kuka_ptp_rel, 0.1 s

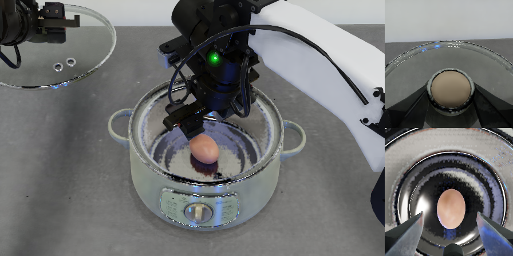R joints 37 133 134 -73 1 -1, 423 2 127, 21 16 -97, 59 -80 -1, 57. L joints -3 112 94 -13 0 0, 583 270 215, 84 -4 -54, -5 -100 -1, 46. Camera -42 32 617, 69 -2 -73, -2 -100 0

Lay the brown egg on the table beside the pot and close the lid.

R: PTP_REL {A1 0.03, A2 -0.14, A3 -0.48, A4 0.35, A5 0.14, A6 0.12}
R: GRIP(57.9)
L: PTP_REL {A1 0.05, A2 0.09, A3 0.04, A4 -0.13, A5 0.04, A6 0.01}
L: GRIP(0.0)
